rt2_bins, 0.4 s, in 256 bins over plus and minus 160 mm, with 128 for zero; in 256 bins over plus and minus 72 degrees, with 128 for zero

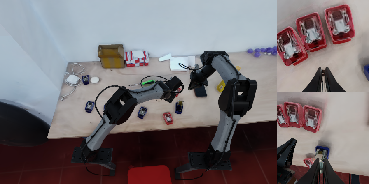R 391 -237 120, -10 36 -93, -19 -92 -33, 8. L 372 -107 48, 44 -22 -87, -55 -83 -7, 7. Camera -111 48 849, 53 3 -85, 5 -100 -1

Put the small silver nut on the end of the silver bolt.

0 127 133 125 128 129 128 255 117 100 132 120 102 134 255
